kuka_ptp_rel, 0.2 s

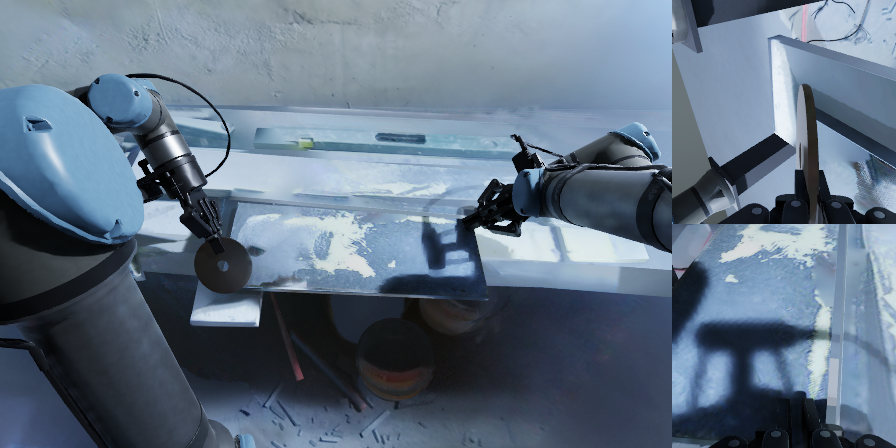R joints -90 -120 -109 -52 138 -104, 534 -238 770, -11 76 -64, 99 14 0, 10. L joints -70 -119 -93 -109 77 -76, 440 256 813, -64 -44 -63, 70 0 -71, 7. Camera 80 0 1477, 53 5 -85, 5 -100 -3

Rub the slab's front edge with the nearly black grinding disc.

R: GRIP(10.9)
L: PTP_REL {A1 0.23, A2 -0.17, A3 0.31, A4 -0.18, A5 0.18, A6 0.15}
L: GRIP(0.0)
